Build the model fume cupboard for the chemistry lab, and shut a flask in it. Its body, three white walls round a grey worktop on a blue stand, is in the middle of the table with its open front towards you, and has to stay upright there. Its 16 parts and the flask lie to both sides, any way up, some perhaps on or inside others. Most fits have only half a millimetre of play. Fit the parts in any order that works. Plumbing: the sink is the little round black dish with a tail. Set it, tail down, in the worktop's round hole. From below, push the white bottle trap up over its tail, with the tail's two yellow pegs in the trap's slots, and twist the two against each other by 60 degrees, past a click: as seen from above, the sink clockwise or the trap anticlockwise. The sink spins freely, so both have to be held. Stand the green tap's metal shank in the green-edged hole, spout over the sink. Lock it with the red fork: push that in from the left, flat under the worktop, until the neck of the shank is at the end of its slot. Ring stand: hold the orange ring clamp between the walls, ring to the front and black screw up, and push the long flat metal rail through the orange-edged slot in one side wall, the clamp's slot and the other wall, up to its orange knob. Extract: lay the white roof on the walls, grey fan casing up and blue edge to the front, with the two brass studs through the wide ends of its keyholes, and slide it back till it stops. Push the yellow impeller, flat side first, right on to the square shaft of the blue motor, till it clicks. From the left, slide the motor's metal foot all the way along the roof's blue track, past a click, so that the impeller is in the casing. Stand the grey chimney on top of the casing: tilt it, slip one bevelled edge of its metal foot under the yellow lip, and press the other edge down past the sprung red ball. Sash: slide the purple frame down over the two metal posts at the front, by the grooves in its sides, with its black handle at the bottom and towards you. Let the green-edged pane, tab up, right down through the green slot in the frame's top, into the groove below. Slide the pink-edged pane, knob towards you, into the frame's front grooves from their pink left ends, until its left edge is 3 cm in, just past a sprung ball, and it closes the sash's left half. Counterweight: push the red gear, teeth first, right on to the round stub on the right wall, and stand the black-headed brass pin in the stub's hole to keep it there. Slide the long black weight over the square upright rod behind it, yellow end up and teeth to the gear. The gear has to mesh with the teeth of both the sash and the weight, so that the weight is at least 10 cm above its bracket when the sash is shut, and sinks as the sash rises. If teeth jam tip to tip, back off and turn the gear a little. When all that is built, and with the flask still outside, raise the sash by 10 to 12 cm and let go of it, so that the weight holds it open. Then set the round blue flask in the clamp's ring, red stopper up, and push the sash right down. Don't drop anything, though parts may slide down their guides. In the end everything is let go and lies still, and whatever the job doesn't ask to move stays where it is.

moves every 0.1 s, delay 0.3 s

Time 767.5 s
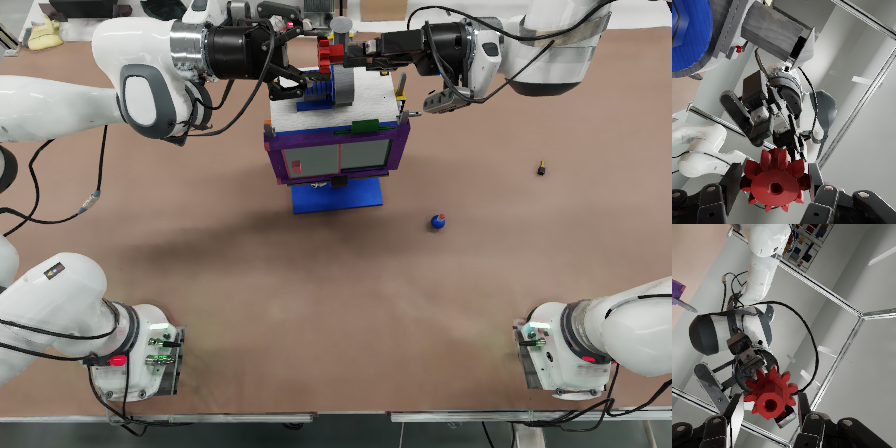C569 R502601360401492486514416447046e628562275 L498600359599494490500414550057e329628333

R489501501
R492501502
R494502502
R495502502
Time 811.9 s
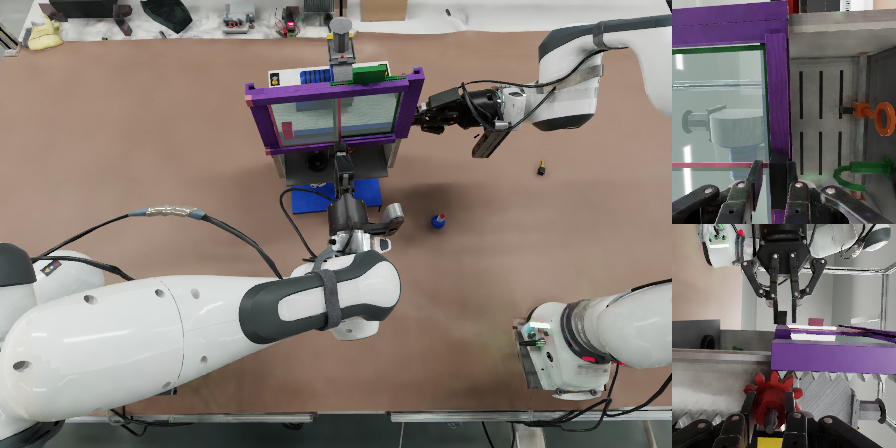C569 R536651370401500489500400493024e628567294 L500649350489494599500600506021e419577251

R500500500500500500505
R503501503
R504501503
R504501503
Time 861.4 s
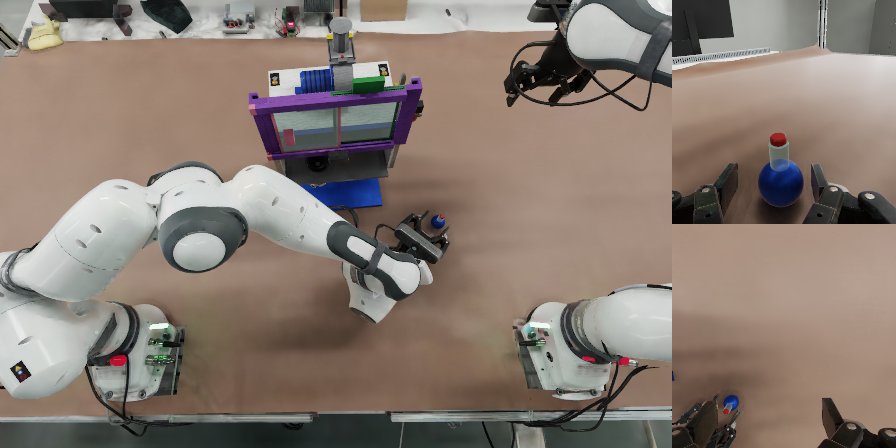C569 R603653376500600500600500501084e633561262 L571727339563527573575501434062e443628306

L499498502
L498497502
L498497501
L498498500
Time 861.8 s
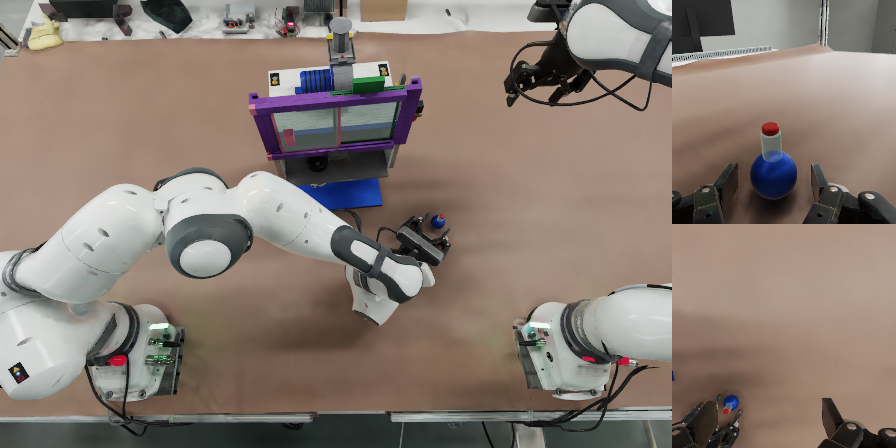C569 R603653376500600500600500501084e633561262 L572729339563527573576501435062e444630304

L497498500
L497498500
L497498500
L497498500
L497498500500500500460
L498498500500500500460
L498499500500500500460
L498499499500500500460
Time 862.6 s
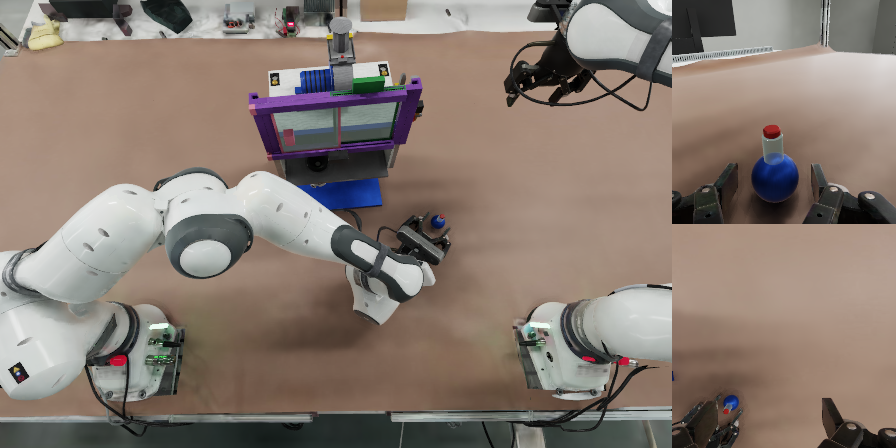C569 R603653376500600500600500501084e633561262 L572729339562527573576501435060e444630304

L498499499500500500461
L498499499500500500461
L498499499499500500461
hold
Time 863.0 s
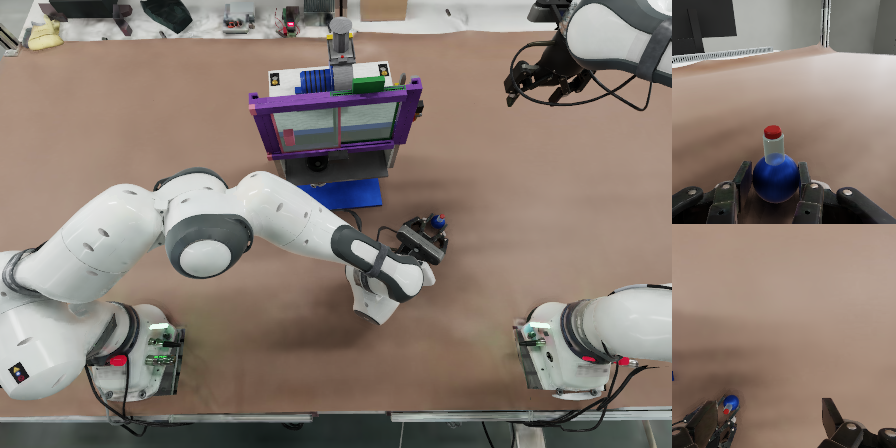C569 R603653376500600500600500501084e633561262 L572728339562526574576501435040e444630304

hold
hold
hold
hold
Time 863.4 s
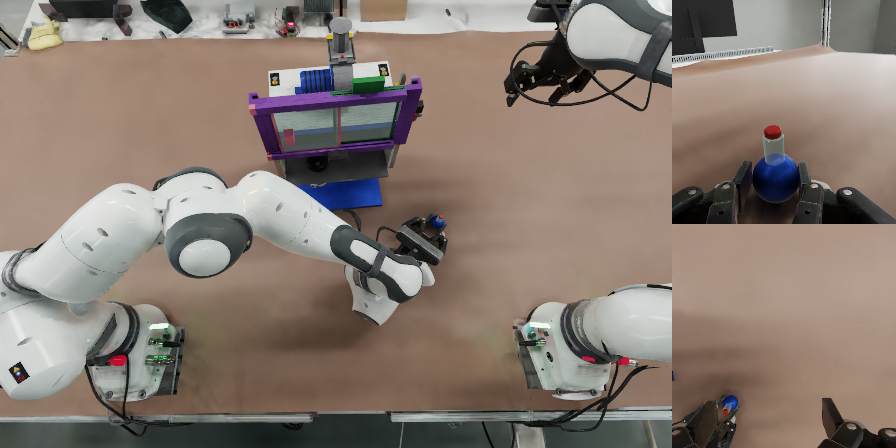C569 R603653376500600500600500501084e633561262 L571728339562527574576501435040e444630304

L502499500
L502499500
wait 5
L500489500
L500478500
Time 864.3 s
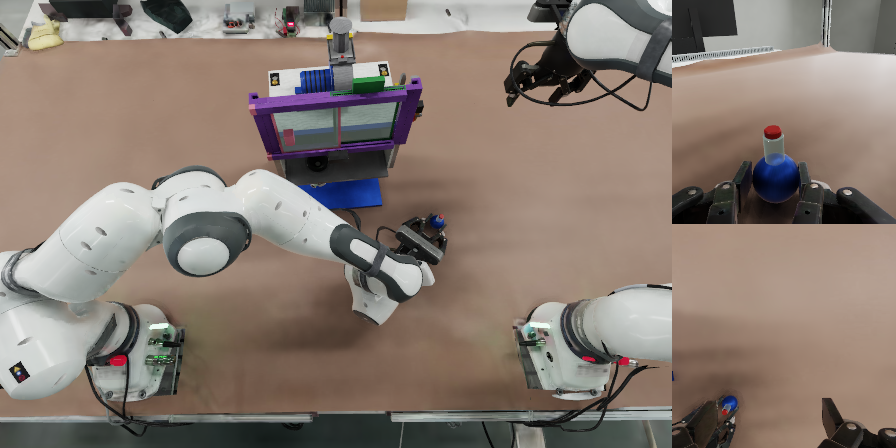C569 R603653376500600500600500501084e633561262 L571728339562527574576501435040e444628305

L488466498500495500490
L476459496501490500490
L461452493502484501490
L450448490503480501490
L444446489504478501490
L441445489504478501490
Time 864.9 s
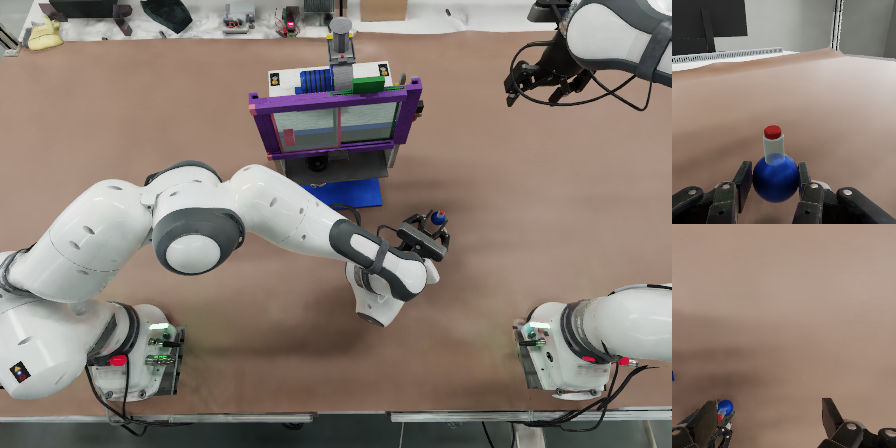C569 R603653376500600500600500501084e633561262 L567718339555528579582499443040e442622304

L441446492504478502490e487464493
L442447495504477502490e487469494
L443451502503477501490
L444455507503476501490
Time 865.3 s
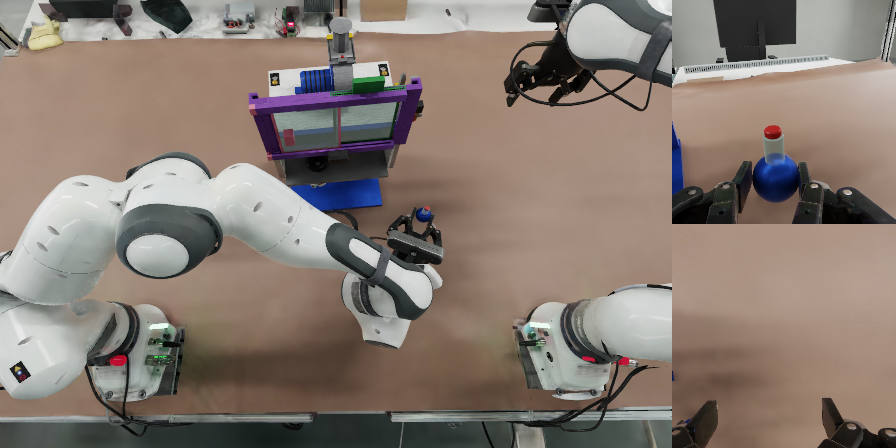C569 R603653376500600500600500501084e633561262 L552703336534527590594500465040e440611300

L448462514502478501490
L452467517502479500490
L462474516502483500490
L463477519502483499490
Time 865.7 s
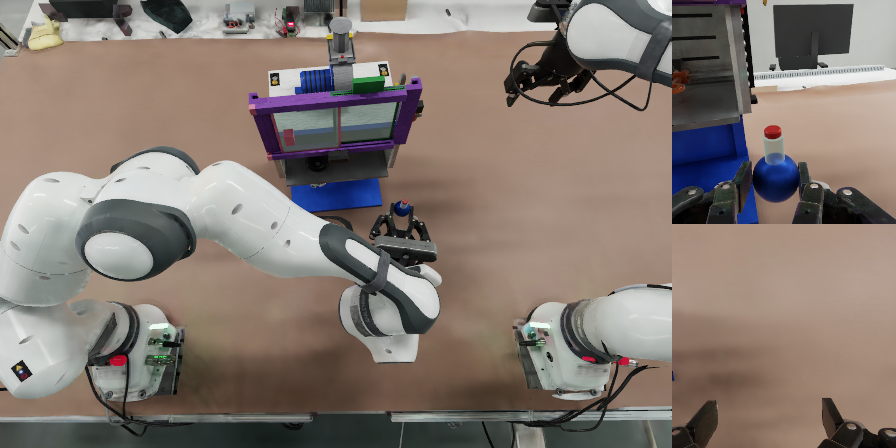C569 R603653376500600500600500501084e633561262 L537691336513525596599501486040e437604298

L463479520502482499490
L467481519502483498490
L471482518502484498490
L476484516501485498490
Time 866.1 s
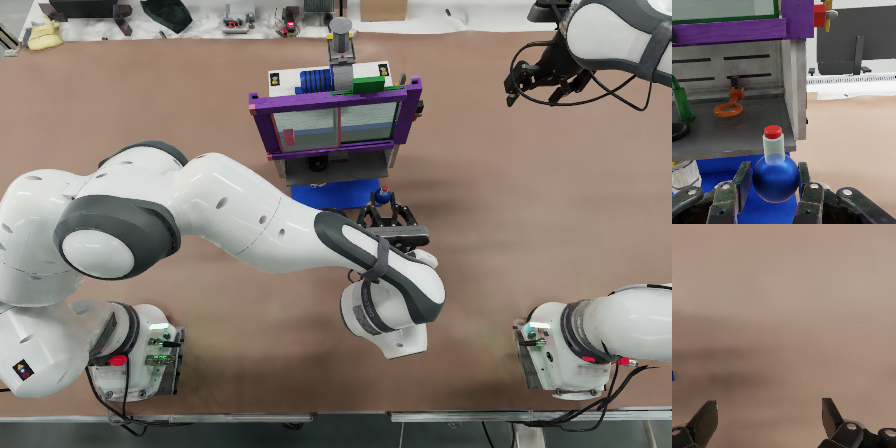C569 R603653376500600500600500501084e633561262 L523683341493524597600503506040e434600298

L479486514501487498490
L483488512501488498490
L486489510501490497490
L489491508501492497490
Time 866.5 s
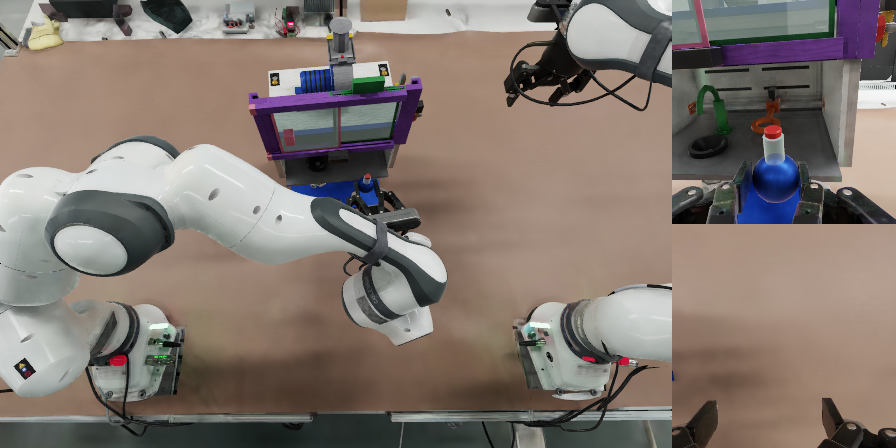C569 R603653376500600500600500501084e633561262 L515679346481523596598503519040e433599299

L491492507501493498490
L492492506501493498490e500505505
L492492506501493498490
L492492506501493498490
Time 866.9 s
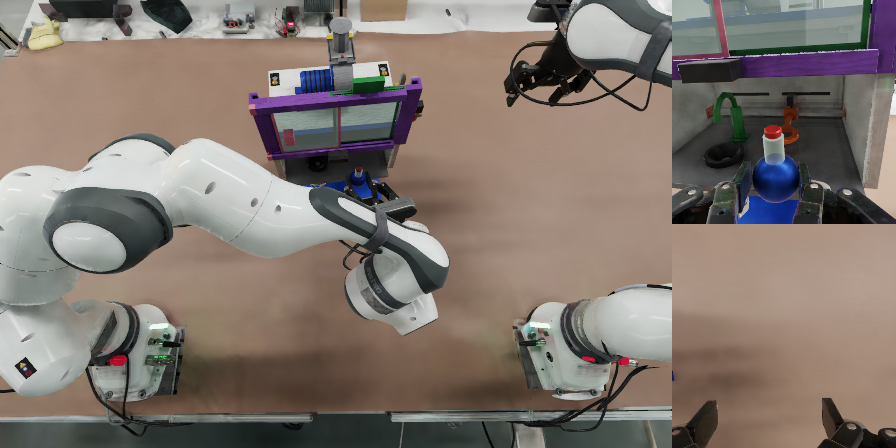C569 R603653376500600500600500501084e633561262 L511677348474522594596503526040e433599300

L493495506501493498490
L496497504501495498490
L498498502500496498490
L500499501500496498490
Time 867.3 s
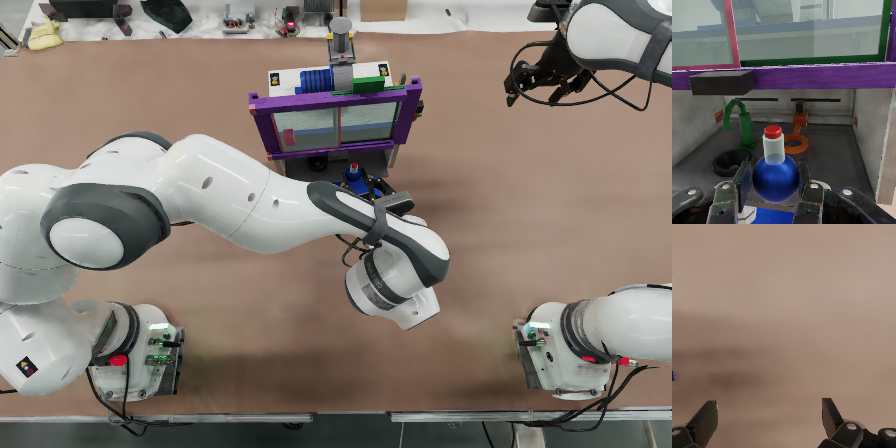C569 R603653376500600500600500501084e633561262 L508675350469522593595503531040e432598301

L500499501500497498490
L500499501501497498490
L500499501501497498490
L501500501500497498490
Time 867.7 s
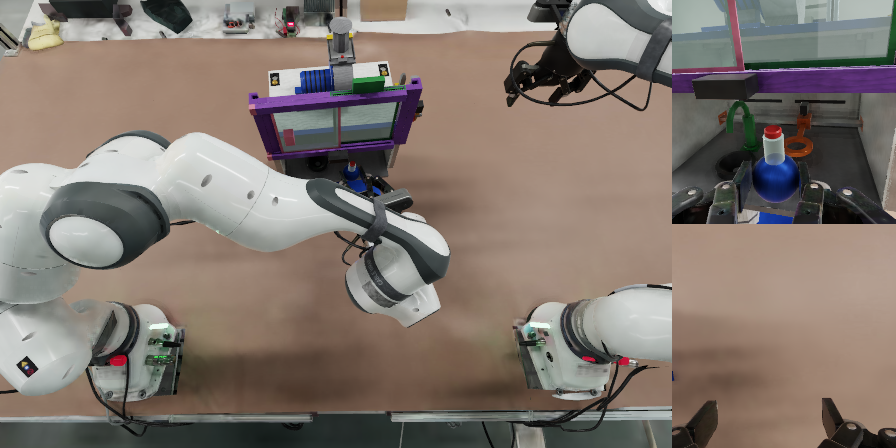C569 R603653376500600500600500501084e633561262 L507675350469522592595503532040e432598301

hold
L502503500
L501505500
L500505499
L500504499
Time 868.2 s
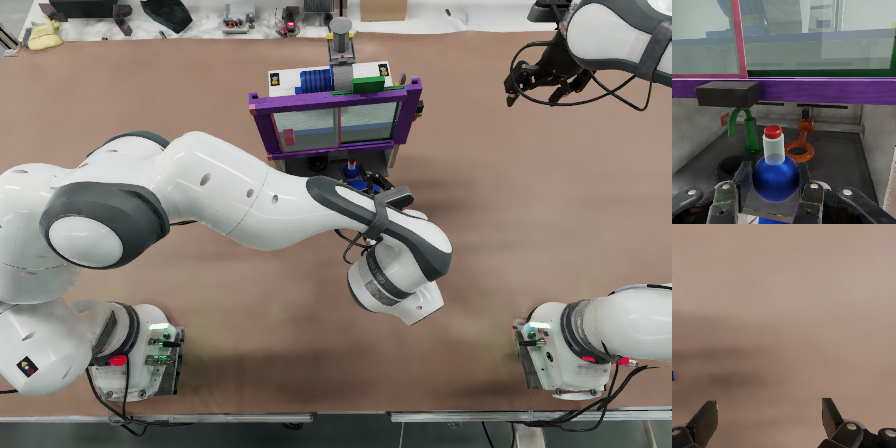C569 R603653376500600500600500501084e633561262 L507673351467522592594501534040e432599301

L501502500
hold
L501498501
L501497500
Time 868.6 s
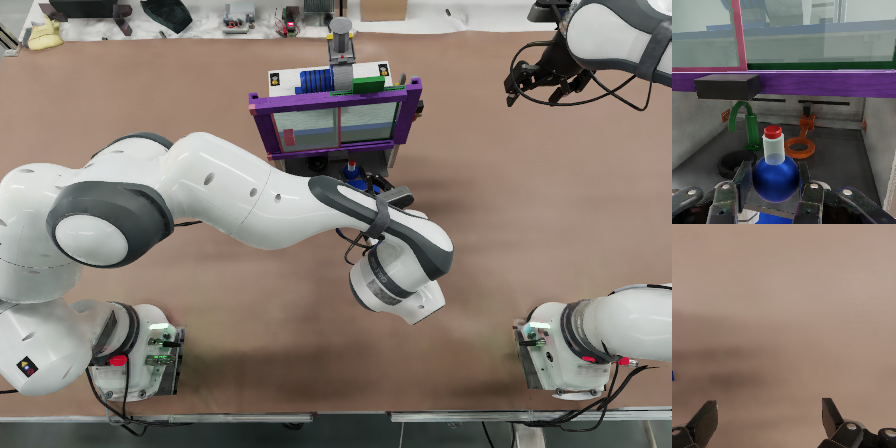C569 R603653376500600500600500501084e633561262 L507675351466523591594501535040e432600301

L501497500
L500498500
L500498501
L500498501
L499498511
L498498521
L497497532
L498497540
L500498542
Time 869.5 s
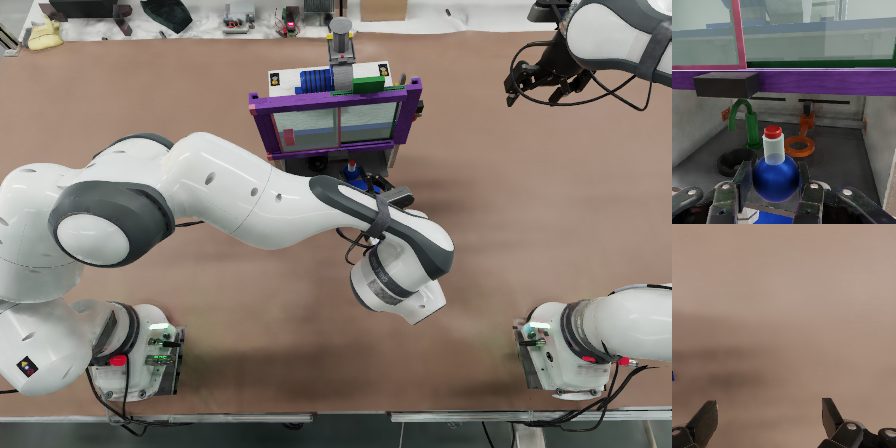C569 R603653376500600500600500501084e633561262 L507675351465523591594501535040e432600302

L501497538499503501490
L503496531499504501490
L504495525499504501490
L505494520500504502490
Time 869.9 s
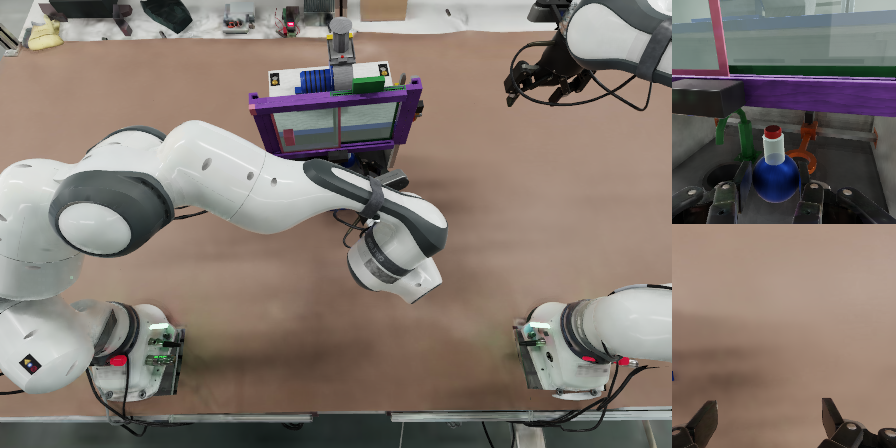C569 R603653376500600500600500501084e633561262 L505676362464523590593500537040e430600305

L505493517500504502490
L505493516500504502490
L505493513500504502490
L505493514501504502490
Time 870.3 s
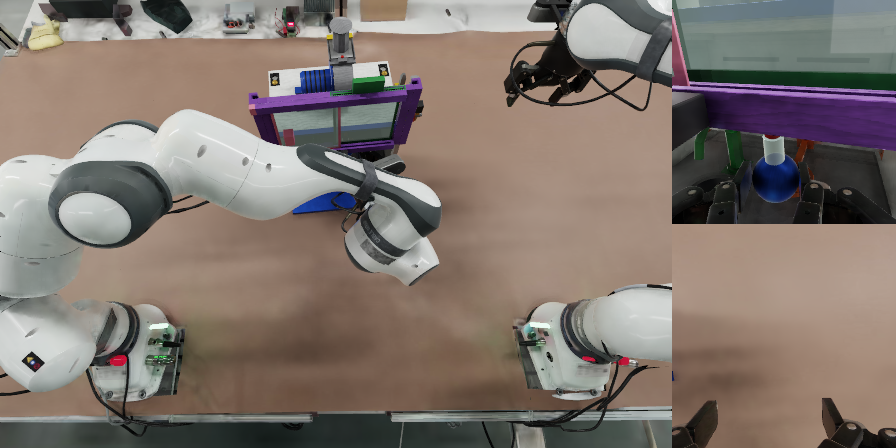C569 R603653376500600500600500501084e633561262 L504676368463524590593500538040e429600308

L504493514501505502490
L504494515501505502490
L504494513500504502490
L504494511500504502490
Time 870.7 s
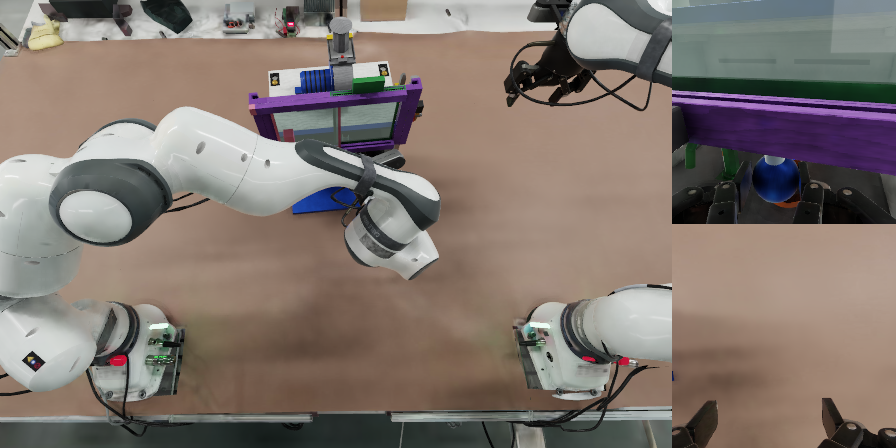C569 R603653376500600500600500501084e633561262 L504676370464524590593500538040e428601308

L505493508500504502490
L505493507501504501490
L505493506501504501490
L505493506501504501490
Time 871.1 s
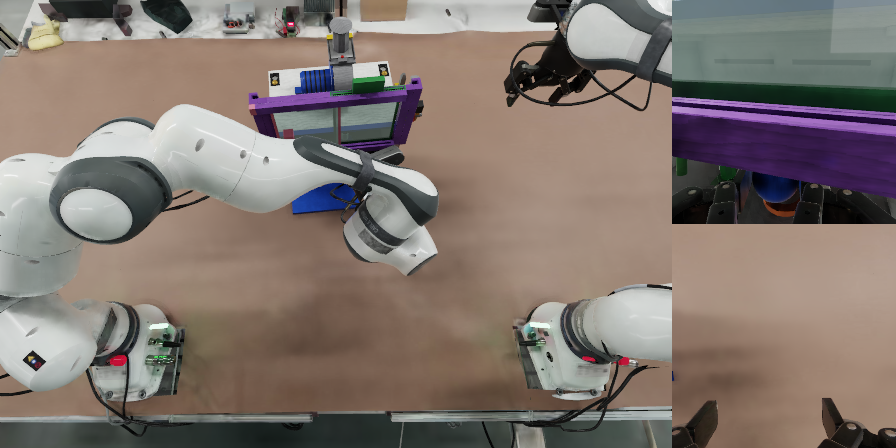C569 R603653376500600500600500501084e633561262 L504676372463525590593500538040e428601309

L504494505501504502490
L502495503501503502490
L500497501
L499499498
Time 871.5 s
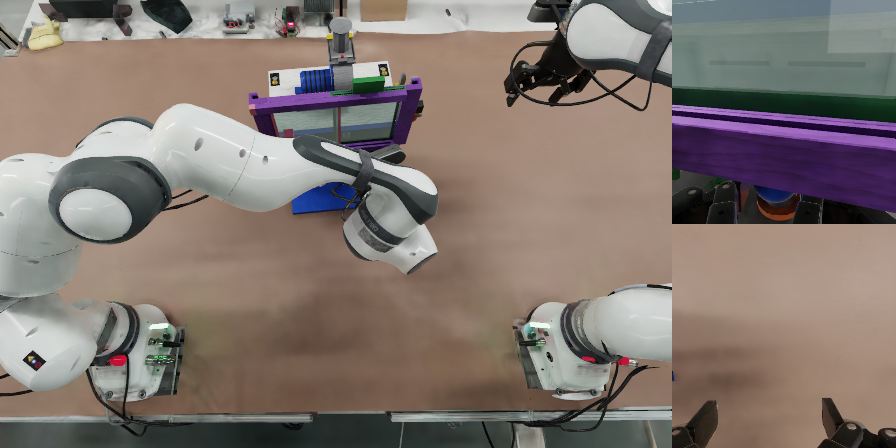C569 R603653376500600500600500501084e633561262 L505675373465524590593500536040e428600309

L499500497
L499500498
hold
hold
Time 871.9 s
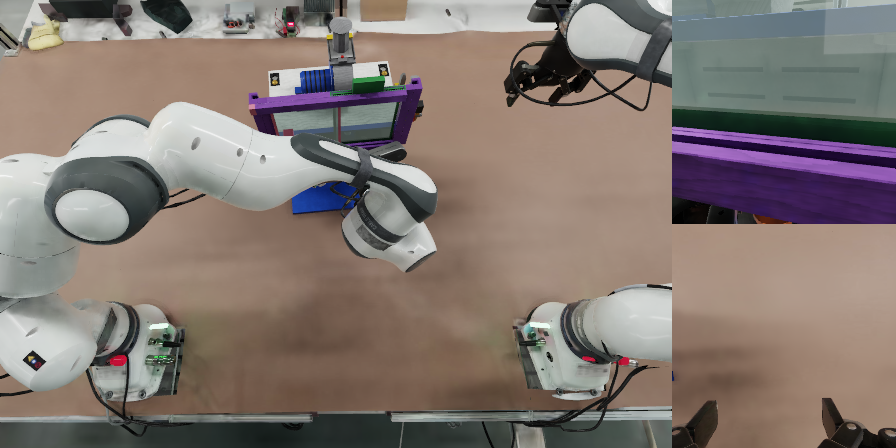C569 R603653376500600500600500501084e633561262 L505674374466524591594501534040e427599308

hold
hold
hold
L500504499
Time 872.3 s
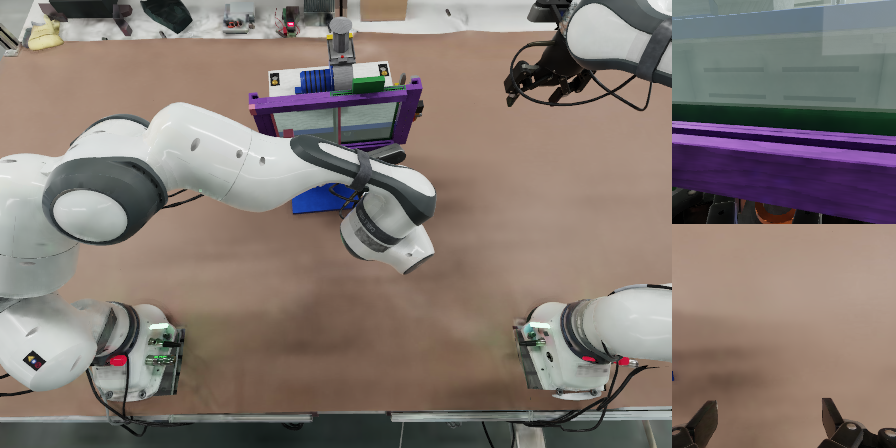C569 R603653376500600500600500501084e633561262 L505674373467523591594502534040e427599308

L500507499
L500509499
L500510499
L501510499
L501511499
L502510498
L502509498
L502508498
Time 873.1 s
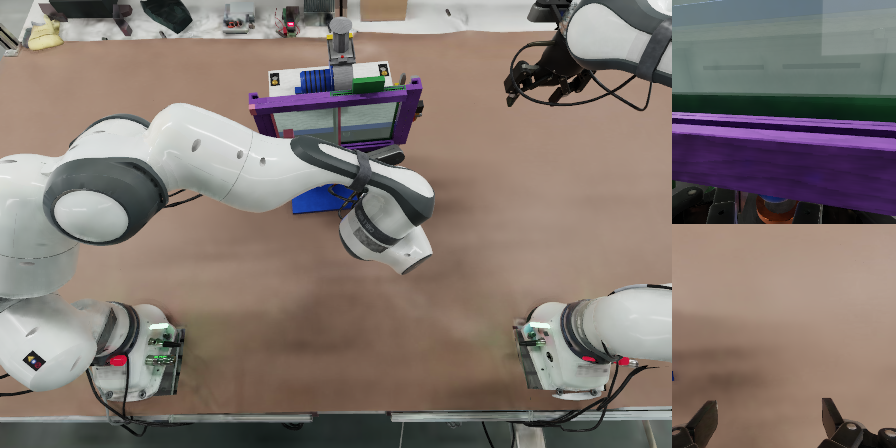C569 R603653376500600500600500501084e633561262 L505675374467523592594502533040e427599308

L502508499
L502508499
L502508499
L502507499
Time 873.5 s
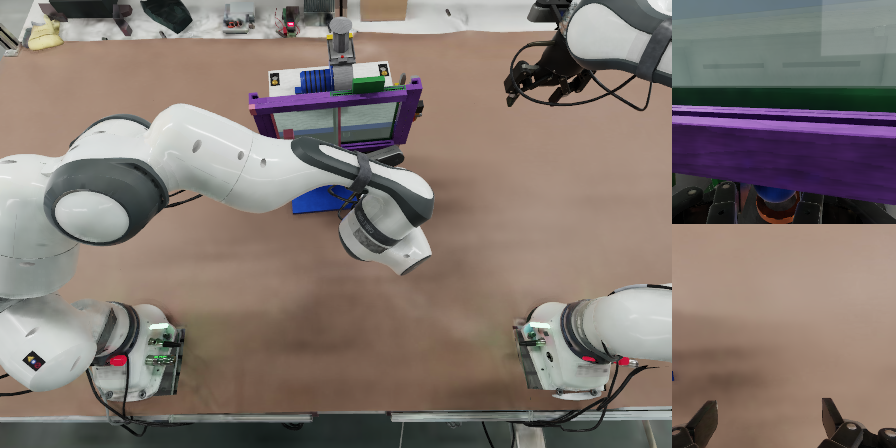C569 R603653376500600500600500501084e633561262 L505675373467523592594502533040e427599308

L501505500
L501503500
L500502501
L499502501
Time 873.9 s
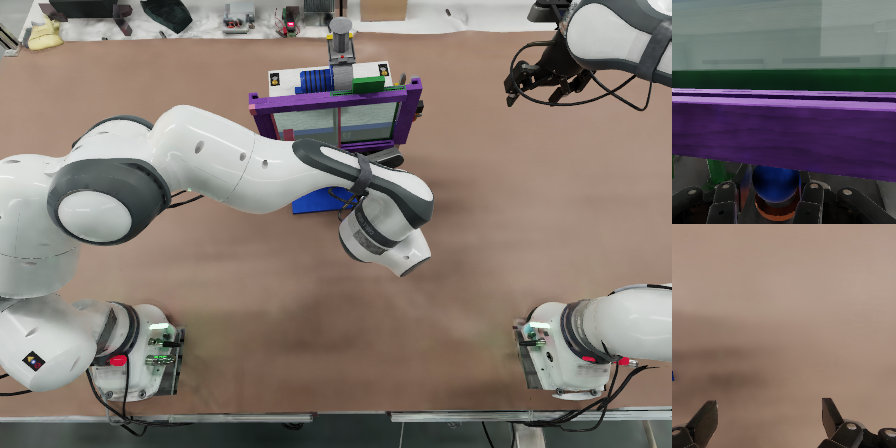C569 R603653376500600500600500501084e633561262 L505677373468523592595501533040e428600308

L499502501
L499501501
hold
hold
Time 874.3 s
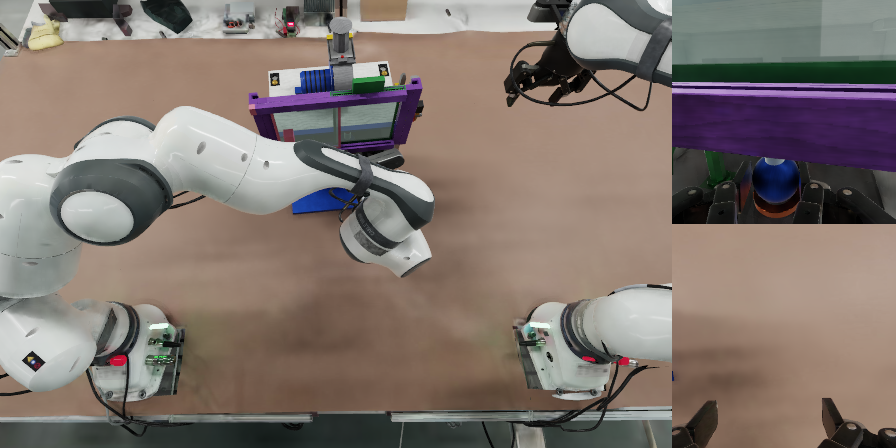C569 R603653376500600500600500501084e633561262 L505677373467522592594501533040e428600308

hold
hold
L499501501
L499501501
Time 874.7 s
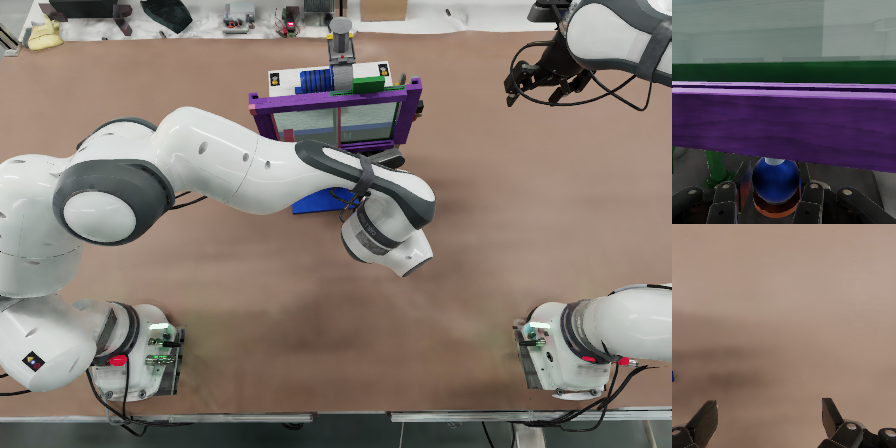C569 R603653376500600500600500501084e633561262 L505677373467523592594501534040e428601309

L499500501
L499499500500500500490
L499499500500500500514
L499499500500500500514
L499499500500500500514
L499499500500500500508
L500498499
L502497498
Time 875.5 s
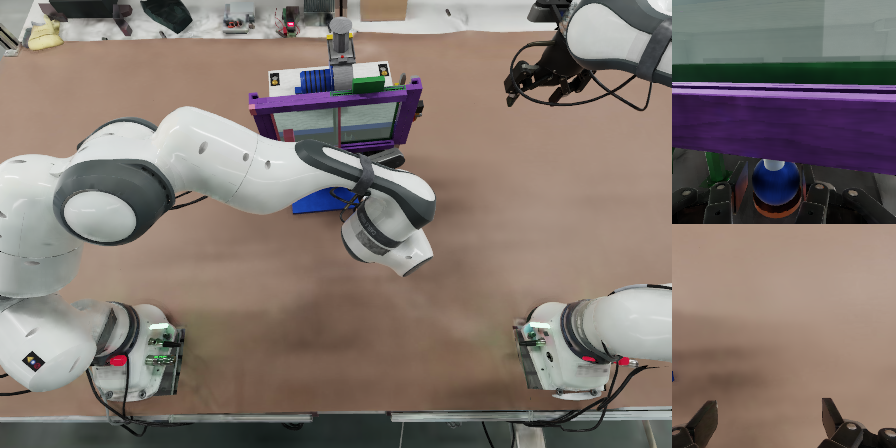C569 R603653376500600500600500501084e633561262 L505677373466523591594501534054e428601309

L502497497
L502497497
L501498498
L501498498
L500498499
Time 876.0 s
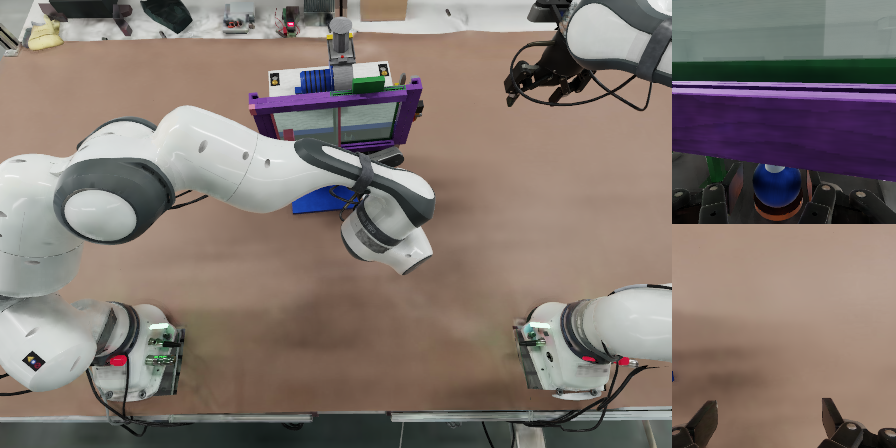C569 R603653376500600500600500501084e633561262 L505677374466523591594501534054e428601309

L500498499
L500498500
L500498500
L500498500
L500498500
L500498500
L500498500
L500498500
L500498500
L499498500
L499498500
L499498500
L499498500
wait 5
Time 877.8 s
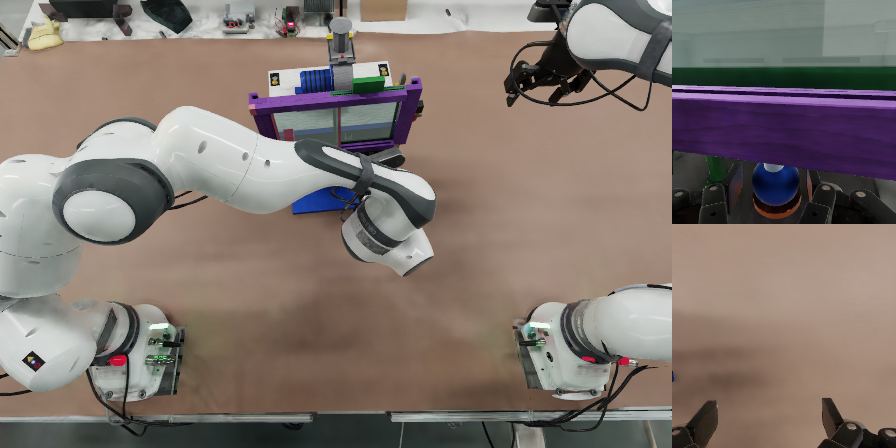C569 R603653376500600500600500501084e633561262 L505677373467523592594500534054e429601308

L500501490
L501501481
L503501468
L503502457
L503503450
L502504447
L500505458
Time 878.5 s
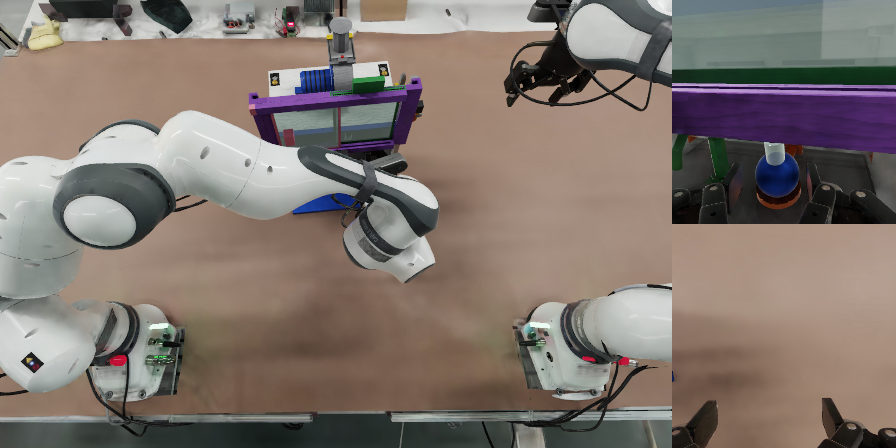C569 R603653376500600500600500501084e633561262 L507676367467521592594502533054e430601306

L499506459499499497500
L499507459499498497500
L498508468498498497500
L498508470498498498500
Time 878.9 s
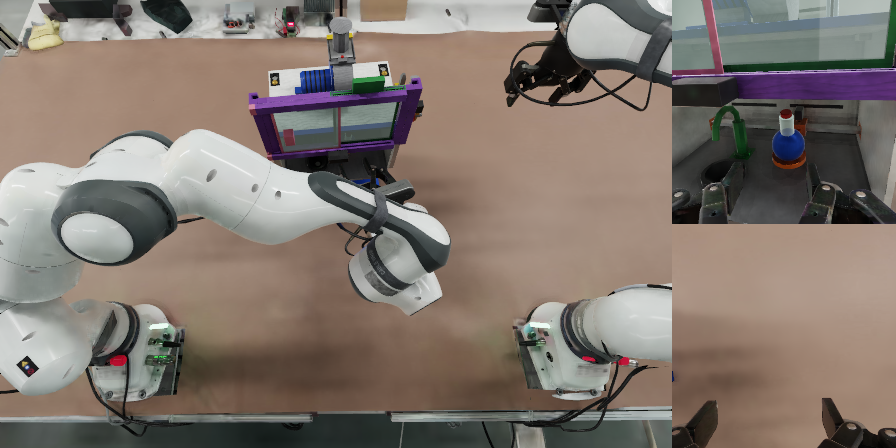C569 R603653376500600500600500501084e633561262 L509675353468520593595502532054e433600301

L498509472498498498500
L496508480498498502500
L495506486497499506500e504508503
L494503492496501513500
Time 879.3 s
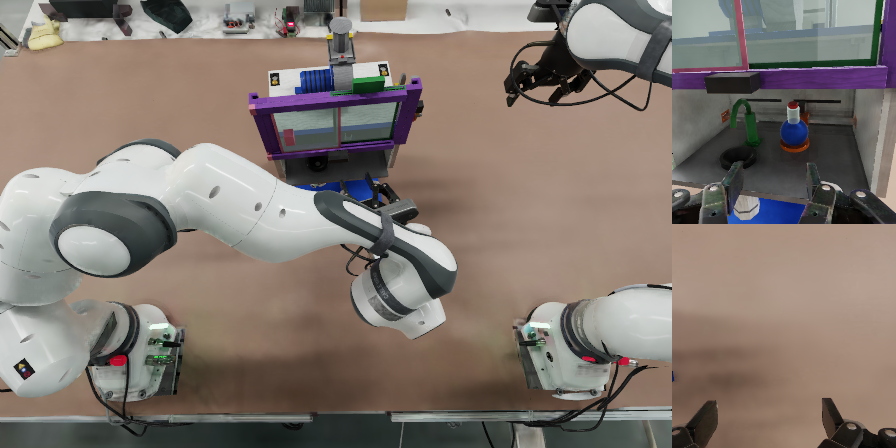C569 R603653376500600500600500501084e633561262 L509674345469520593595502532054e434600299

L494502495495502519500
L494500498495504522495
L496497498495505524495
L497494498496506524492
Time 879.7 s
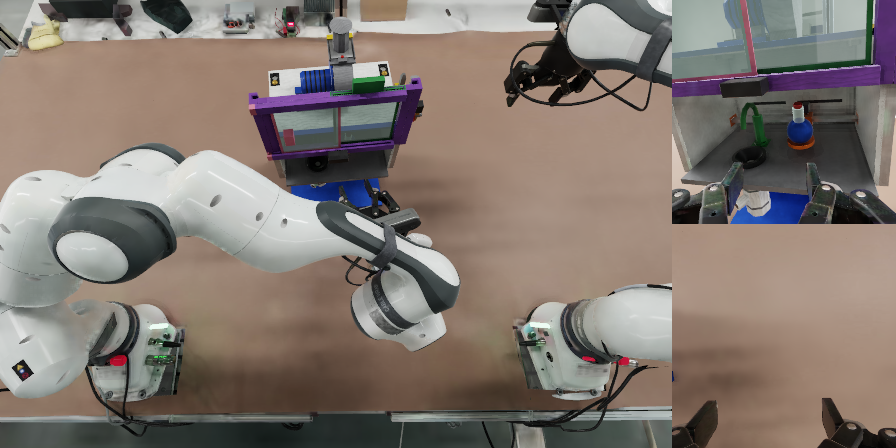C569 R603653376500600500600500501084e633561262 L508673341467518593594513531054e435600297

L498491499497507525500
L498488499497508525495
L498486499498508525500
L497485499498508525500
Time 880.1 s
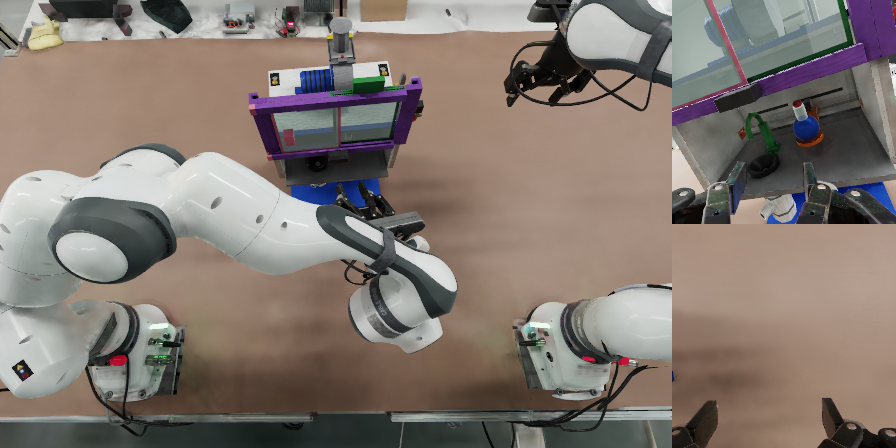C569 R603653376500600500600500501084e633561262 L506672340466515593589538526046e435599297

L497484500498508525500
L497484500498509525500
L497485500498509525500
L498486500498509525494
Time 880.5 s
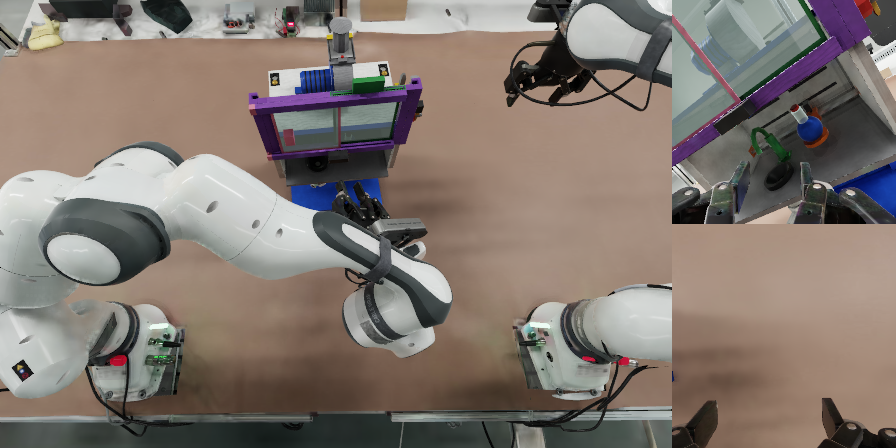C569 R603653376500600500600500501084e633561262 L505668339469510594577561519043e434597296

L498487501497509525494
L499488502497510525492
L499488503496510524500
L499488503496510524495e481481502
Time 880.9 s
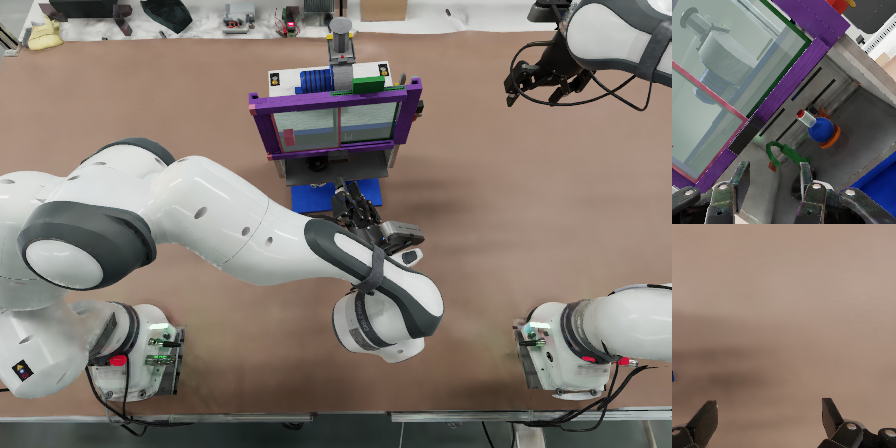C569 R603653376500600500600500501084e633561262 L503664338472504596560579514038e431594294

L498488504496510524500e479481503
L498488503496510525500
L497489503495509525500
L498489502495509524500
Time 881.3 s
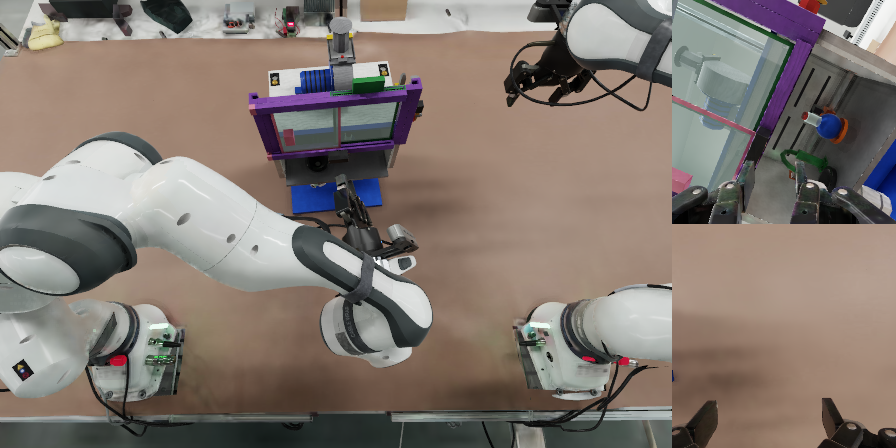C569 R603653376500600500600500501084e633561262 L503660338478500597538592508033e428589293

L499488501495509523500
L500489501496509519495
L500491501497508516495
L501494501498507510500
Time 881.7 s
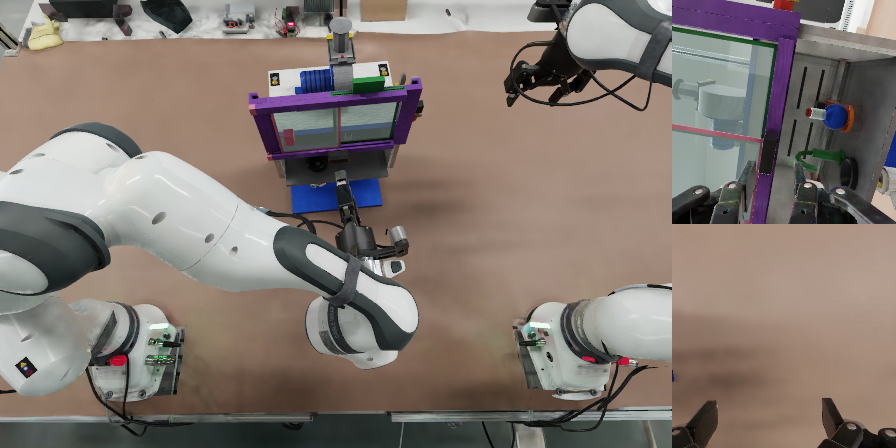C569 R603653376500600500600500501084e633561262 L501657338483500598513599503032e424585292

L502497502499505505500
L503500502499504502500
L505501502498504500500
L505501503498504500500
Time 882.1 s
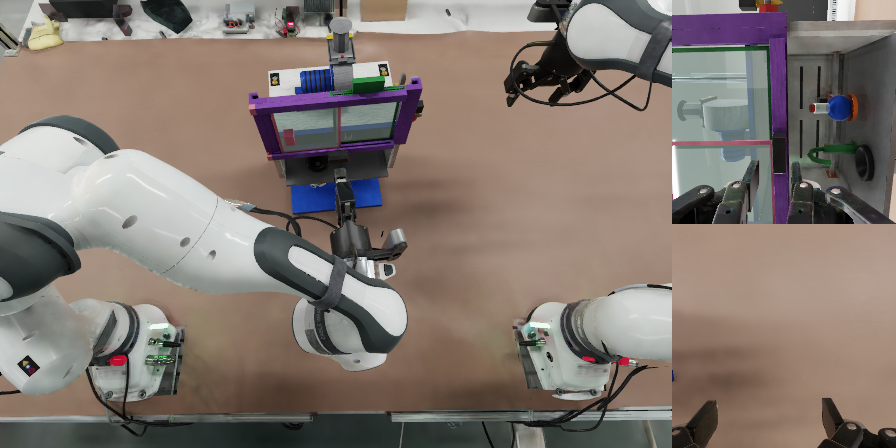C569 R603653376500600500600500501084e633561262 L500654338486499599500600501027e420582291

L505501503498504499500
L503500503499503499500
L502499501
hold
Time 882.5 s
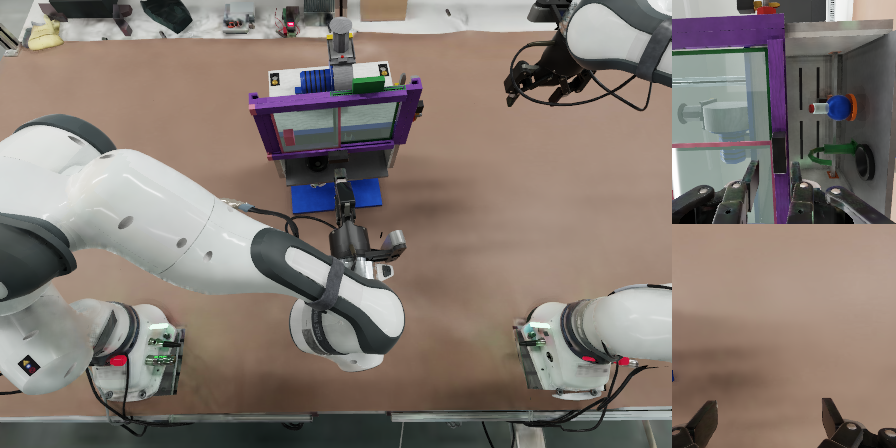C569 R603653376500600500600500501084e633561262 L501655338488499599499600500027e420581291

hold
hold
hold
hold
